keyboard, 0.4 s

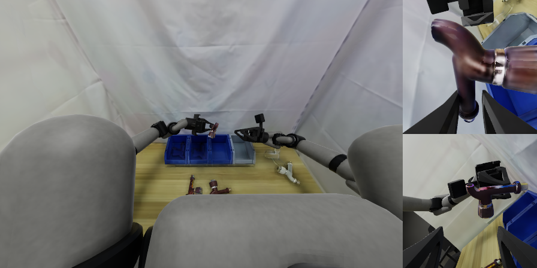R 179 405 402, -96 -27 5, -17 74 65, 57. L 48 421 455, 93 32 16, -15 76 -63, 23. Base. Camera 617, 0 72 69, 100 1 0

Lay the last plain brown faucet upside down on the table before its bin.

L> d26 r7 w1 k3 q4 l11 x23
